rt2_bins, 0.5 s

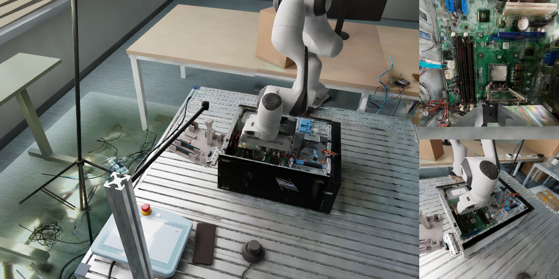R 495 220 86, -15 -14 -98, 62 -79 2, 0. Camera 1258 901 988, -44 -62 -65, -82 58 0

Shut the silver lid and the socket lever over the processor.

0 136 134 124 130 119 129 255
